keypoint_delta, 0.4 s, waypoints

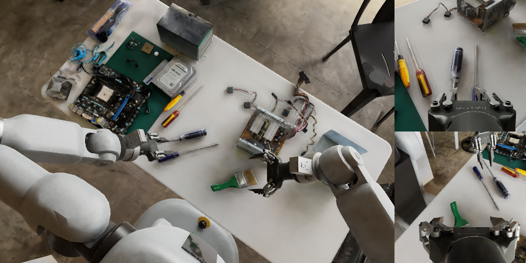R 162 996 124, -64 77 4, 6 0 100, 95. L -97 1086 233, 55 81 19, 34 -1 -94, 38. Camera 1148, 0 97 26, 100 0 0

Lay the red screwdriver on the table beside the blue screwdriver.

R500500500500500505500500496 L493501563487501568434501543
